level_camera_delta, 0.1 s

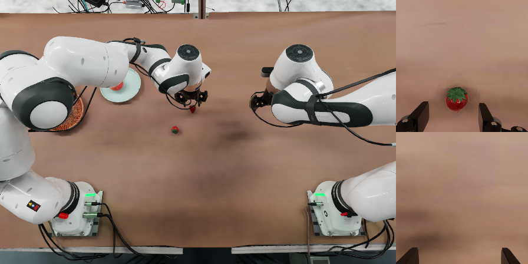R 265 871 416, 0 100 0, 100 0 1, 89. L -37 964 492, 0 100 0, 100 0 2, 60. Camera 1024, -1 94 35, 100 1 0

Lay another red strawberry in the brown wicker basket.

R500500500500500500499 L502522502500500500501
